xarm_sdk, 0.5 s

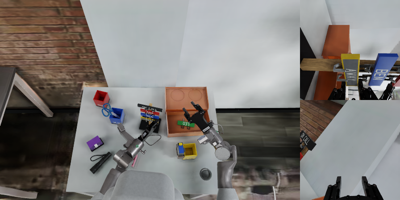R 468 -201 242, 72 63 28, 38 -70 60, 43. L 442 -50 102, 79 -61 -7, 7 -2 100, 24. Camera 15 -21 1214, 45 1 -89, 2 -100 0
right.set_servo_cartesian([468.0, -200.9, 241.8, 64.8, -48.7, 150.6])
right.set_gripper_position(522)
left.set_servo_cartesian([442.0, -49.8, 101.9, 93.8, 1.4, 52.7])
left.set_gripper_position(288)

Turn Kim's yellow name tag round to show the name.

right.set_servo_cartesian([415.2, -142.3, 243.3, 70.0, -22.2, 165.3])
right.set_gripper_position(457)
left.set_servo_cartesian([402.4, -40.9, 114.6, 92.7, -0.1, 48.7])
left.set_gripper_position(0)
